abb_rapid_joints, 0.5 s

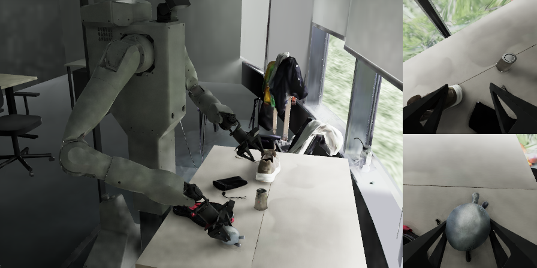R joints 13 -46 24 99 -49 -21 -17, 477 -317 37, 70 10 -71, 14 -99 0, 70. L joints 4 45 -44 -120 50 41 -43, 474 135 182, 74 -9 -67, -33 -91 -23, 81. Torso joints -170. Base. Camera 826 -1558 910, -33 88 -34, 94 35 0
T_ROB_R: MoveAbsJ [12.8,-46.1,24.2,99.2,-49.5,-20.9,-17.1], vmax, fine, tool0;
T_ROB_R: g_MoveTo 70.0;
T_ROB_L: MoveAbsJ [3.8,45.0,-44.4,-120.1,49.9,40.7,-43.2], vmax, fine, tool0;
T_ROB_L: g_MoveTo 81.0;
Set_torso [-170.0];
Set_base [0.0,0.0,0.0];

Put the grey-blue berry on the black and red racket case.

T_ROB_R: MoveAbsJ [13.5,-46.6,23.7,101.8,-50.4,-22.7,-18.1], vmax, fine, tool0;
T_ROB_R: g_MoveTo 52.9;
T_ROB_L: MoveAbsJ [2.8,45.0,-43.2,-120.5,50.0,40.7,-46.4], vmax, fine, tool0;
T_ROB_L: g_MoveTo 44.8;
